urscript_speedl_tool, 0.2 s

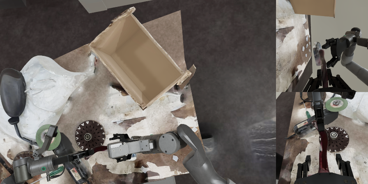R -191 711 -156, -84 51 -20, -18 9 98, 59. L -274 710 -171, 95 19 25, 18 -98 8, 13. Camera 875, -14 99 7, 99 14 0

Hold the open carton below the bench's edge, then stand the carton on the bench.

speedl(in_tool([0.083, 0.021, -0.112, -0.08, -0.01, 0.05]), a=5) # right
rq_move(43) # right
speedl(in_tool([0.000, 0.000, 0.000, 0.00, 0.00, 0.00]), a=5) # left
rq_move(255) # left
